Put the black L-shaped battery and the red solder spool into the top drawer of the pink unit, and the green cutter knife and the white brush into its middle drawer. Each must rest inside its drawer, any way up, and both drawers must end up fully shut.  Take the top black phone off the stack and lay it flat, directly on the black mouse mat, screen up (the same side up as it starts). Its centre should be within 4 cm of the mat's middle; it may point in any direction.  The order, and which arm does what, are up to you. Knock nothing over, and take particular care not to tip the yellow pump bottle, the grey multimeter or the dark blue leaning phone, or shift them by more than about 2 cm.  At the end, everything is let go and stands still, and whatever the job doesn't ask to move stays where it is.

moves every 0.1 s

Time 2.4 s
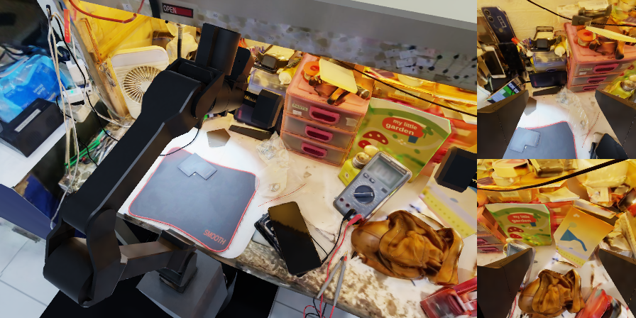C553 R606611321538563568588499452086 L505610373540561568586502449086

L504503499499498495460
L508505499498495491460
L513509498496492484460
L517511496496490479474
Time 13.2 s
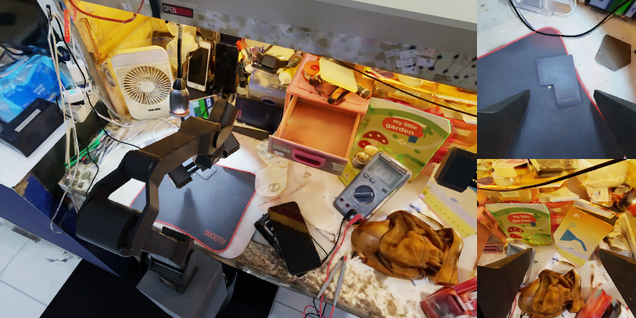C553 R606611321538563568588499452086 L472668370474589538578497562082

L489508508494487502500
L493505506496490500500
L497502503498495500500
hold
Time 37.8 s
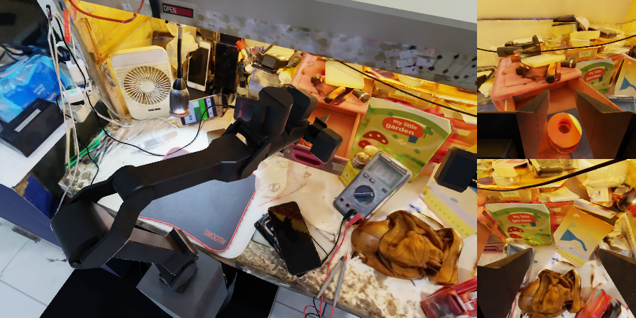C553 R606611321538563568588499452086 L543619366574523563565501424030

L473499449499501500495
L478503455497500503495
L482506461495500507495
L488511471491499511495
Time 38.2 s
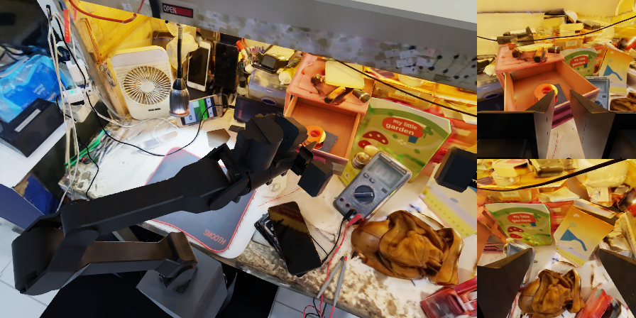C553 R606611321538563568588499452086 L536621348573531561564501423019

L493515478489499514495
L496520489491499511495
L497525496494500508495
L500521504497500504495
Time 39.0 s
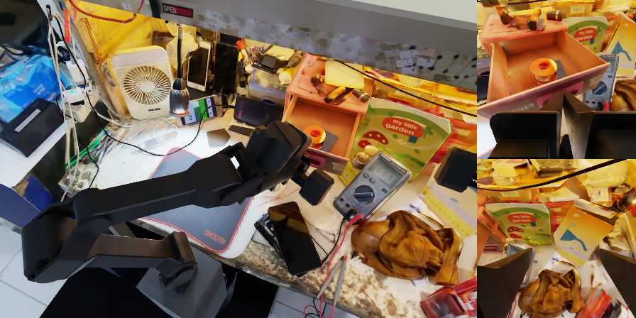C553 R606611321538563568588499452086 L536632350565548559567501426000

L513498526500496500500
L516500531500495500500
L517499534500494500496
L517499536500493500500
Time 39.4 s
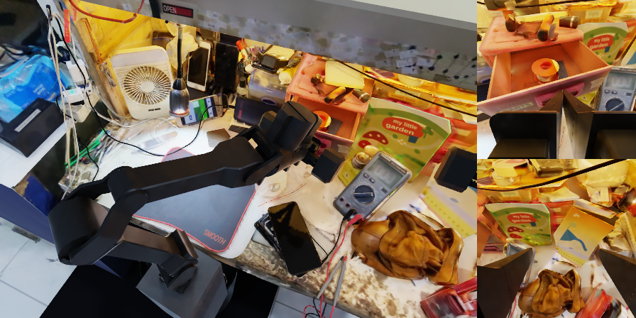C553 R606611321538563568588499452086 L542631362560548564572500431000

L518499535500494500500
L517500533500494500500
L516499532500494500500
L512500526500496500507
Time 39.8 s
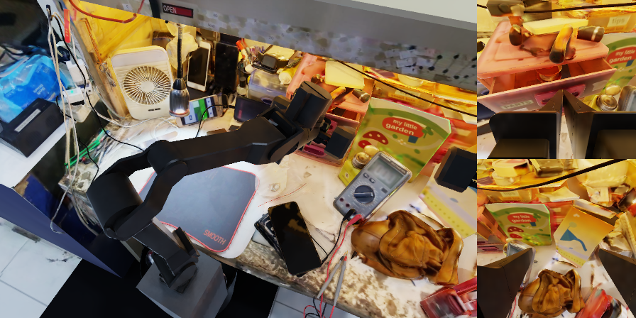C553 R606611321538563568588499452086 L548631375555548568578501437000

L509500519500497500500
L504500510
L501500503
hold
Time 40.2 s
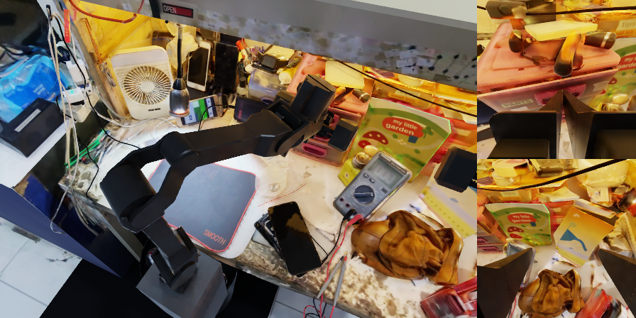C553 R606611321538563568588499452086 L550632379553548569579501439000

hold
L501501502
L501501504
L502500504
L502500504
L502500504
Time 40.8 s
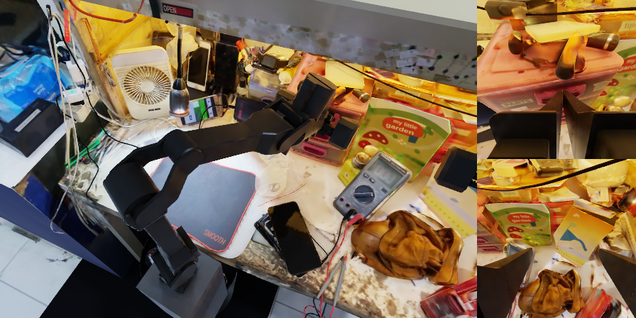C553 R606611321538563568588499452086 L551632380553548569579501439000

L502501504
L502500504
L500500500
L500500500
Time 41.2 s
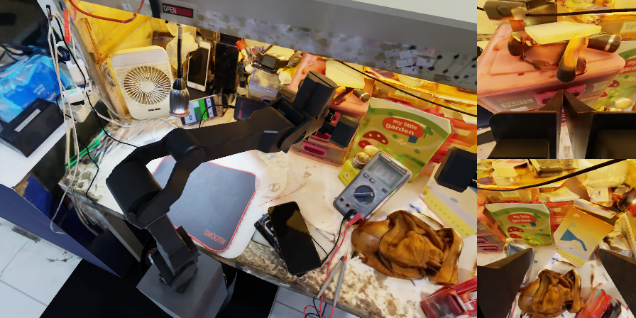C553 R606611321538563568588499452086 L551632381553548569579500439000

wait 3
L496496495
L491493489
L486497480495498503500
L484503473490496507500
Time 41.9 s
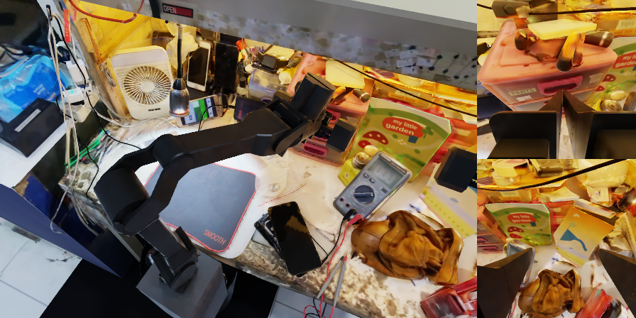C553 R606611321538563568588499452086 L547631375551553568580501440000

L482511466484493512540
L481518462480491514540
L481522459478488514540
L481524457478485513540
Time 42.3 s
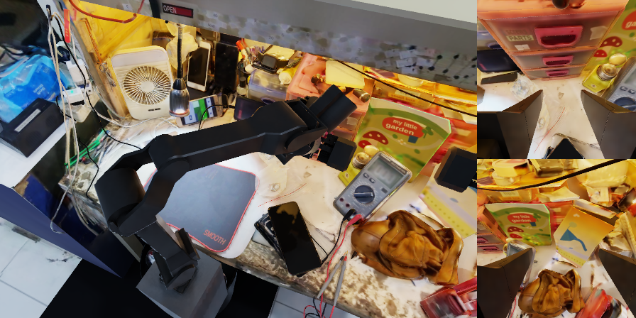C553 R606611321538563568588499452086 L540638359530578555588500452056

L482525454480482510537
L483526453481479508522
L484528452484476506500
L486528452485475504500
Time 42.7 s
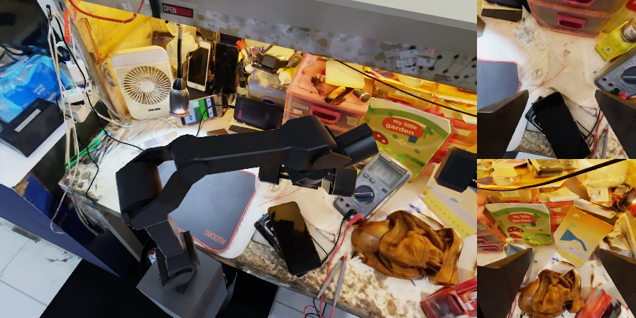C553 R606611321538563568588499452086 L534649340508592539598500480086

L487528453487475502500
L488527455488475501500
L489523462490478500500
L492519468492481500500
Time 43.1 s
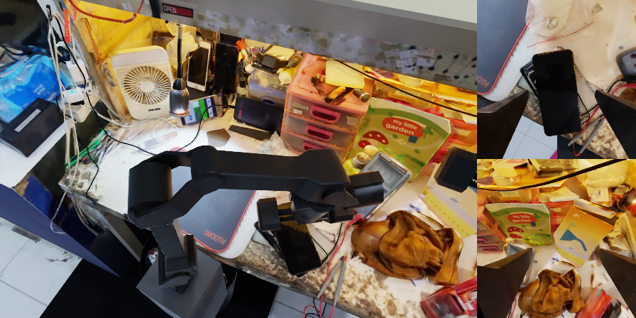C553 R606611321538563568588499452086 L530659323496597524599500513086

L495513477494487499500
L496509483496491499500
L498505493498496500500
L500501498
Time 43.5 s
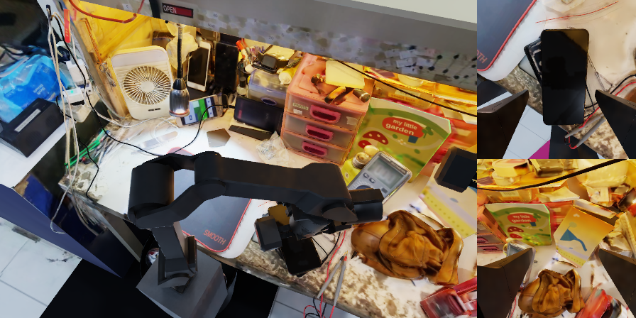C553 R606611321538563568588499452086 L529662317494598519597501524086

hold
hold
hold
L502506503
L503513506500500499500
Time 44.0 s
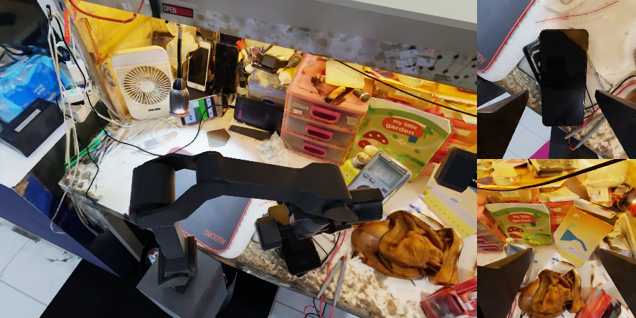C553 R606611321538563568588499452086 L529663318495598519597501524086

L502517507
L501517506
L501514503
L501511501
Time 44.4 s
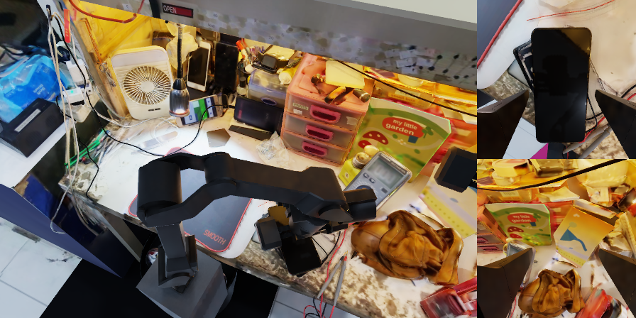C553 R606611321538563568588499452086 L530669320495598519597500524086

L500510500
L499510500
L499506500
hold
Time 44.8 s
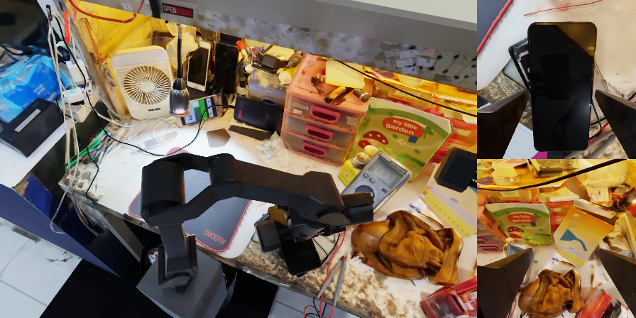C553 R606611321538563568588499452086 L530672320495598519597500524086

hold
hold
L500500501500499500492
L500500501500499500492
L501500500500500500485
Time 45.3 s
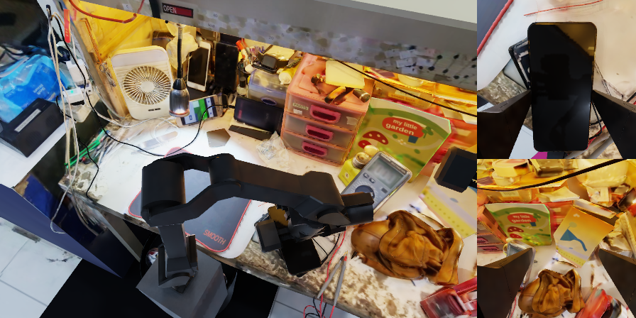C553 R606611321538563568588499452086 L530672320495598519597500524075

L501500500500500500485
L501499500500500500485
L500500500500500500485
L500500500500500500492
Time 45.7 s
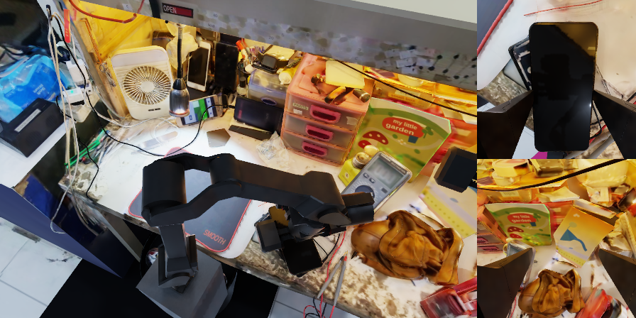C553 R606611321538563568588499452086 L530672320495598519597500524071

L500500500500500500492
L500500500500500500492
hold
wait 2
L498491501
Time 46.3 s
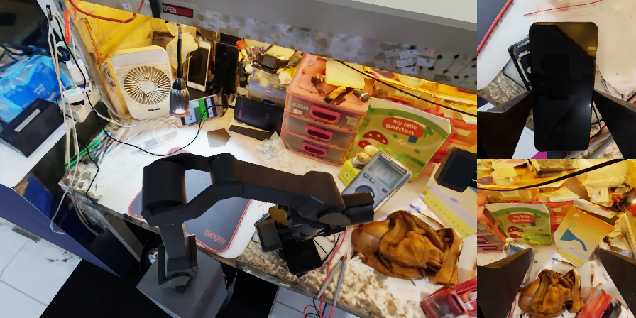C553 R606611321538563568588499452086 L530672320495598519597500524071

L495482503
L485483509500498500490
L475490514500496500490
L465497520500494500490
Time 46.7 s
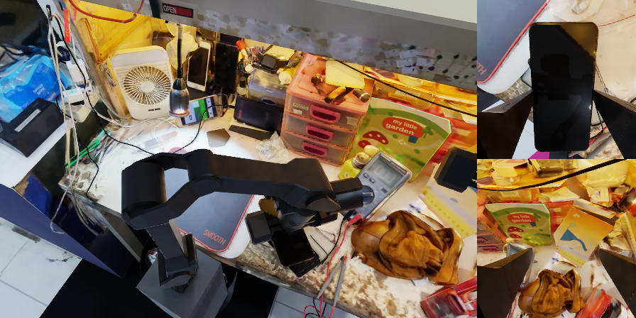C553 R606611321538563568588499452086 L523666324494598519596500528071

L458500524500494500490
L455502526500494500490
L456502525500494500490
L458501524500493500490
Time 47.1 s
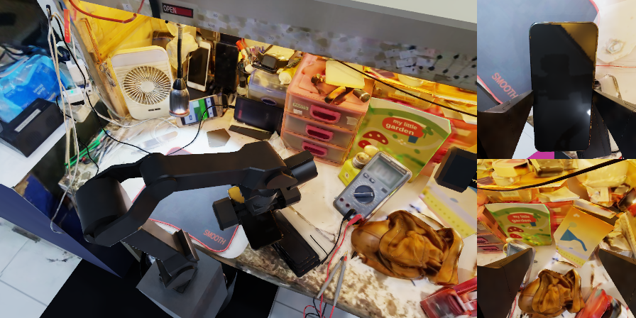C553 R606611321538563568588499452086 L505667334493598518593500537071

L458502524500493500490
L455502526500493500490
L451502528500493500490
L450502528500493500490
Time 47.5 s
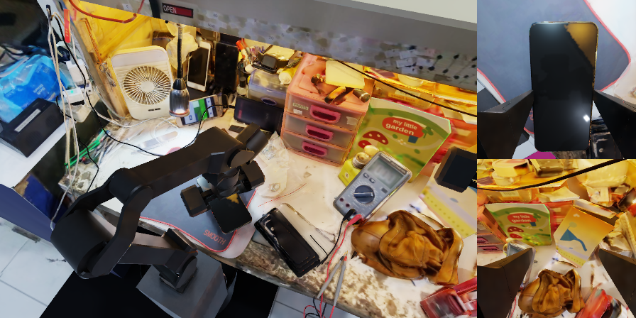C553 R606611321538563568588499452086 L486667344491598517589500546071

L451502528500493500490
L459507524500494500490
L467511520501496500490
L479518511
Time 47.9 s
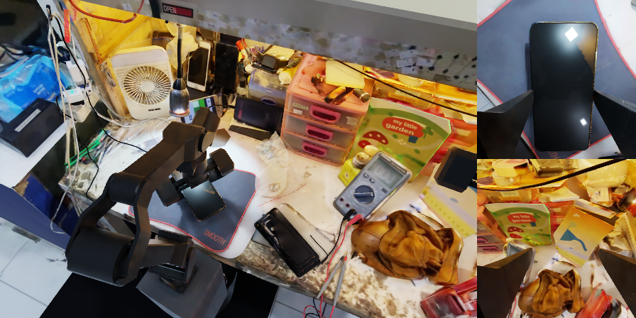C553 R606611321538563568588499452086 L470671353490598518585499552071

L487522507
L495519503
L499514501
L500507499
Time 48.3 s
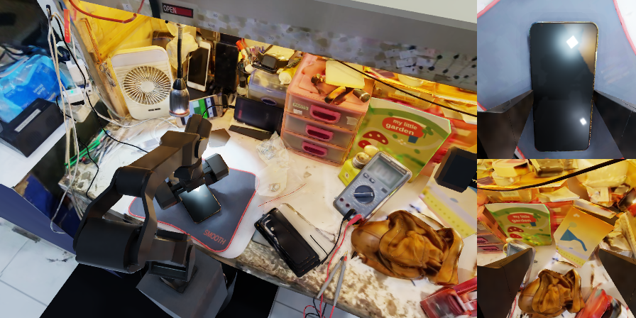C553 R606611321538563568588499452086 L468677354490598518585499552071

L500503499
hold
hold
L500500500499500500515
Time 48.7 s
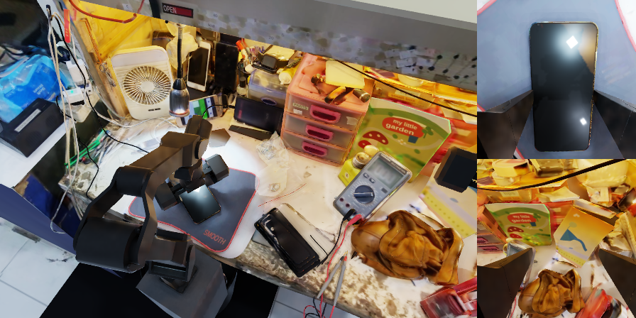C553 R606611321538563568588499452086 L468677354490598518585499552072

L500500500499500500515
L500500500500500500512
hold
hold
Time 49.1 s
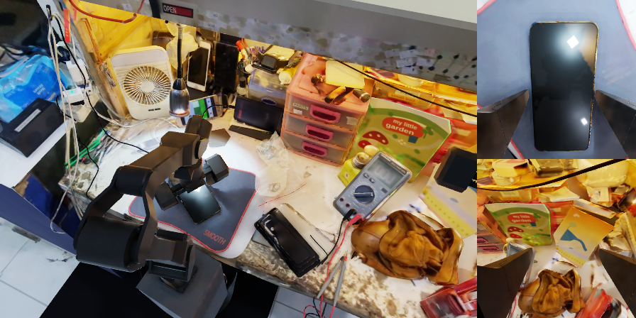C553 R606611321538563568588499452086 L468677354490598518585499553086

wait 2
L500492501
L499484501
L504476503502500501500
L508473504504501501500
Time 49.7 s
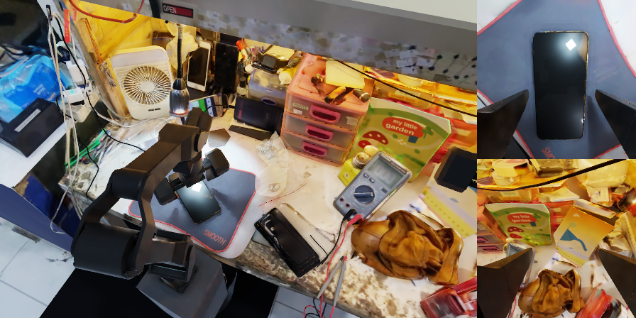C553 R606611321538563568588499452086 L469671354489598519585499552086

L522473506512502500492
L533475508518502499492
L544474510523503493485
L548471512526504488485
